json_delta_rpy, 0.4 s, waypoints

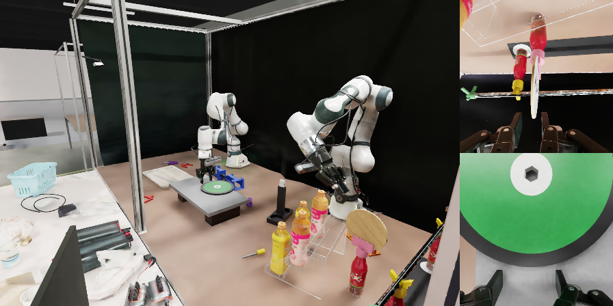R 510 -129 113, 0 0 -100, 100 9 0, 66. L 461 762 366, 4 76 -65, -100 3 -3, 27. Camera 1284 1222 755, -56 -78 -28, -82 58 0

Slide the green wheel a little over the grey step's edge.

{"right": {"position": {"x": 3.9, "y": 3.2, "z": -3.9}, "rotation": {"roll": -0.1, "pitch": 0.0, "yaw": 0.0}}, "left": {"position": {"x": -0.2, "y": -0.3, "z": 0.0}}}
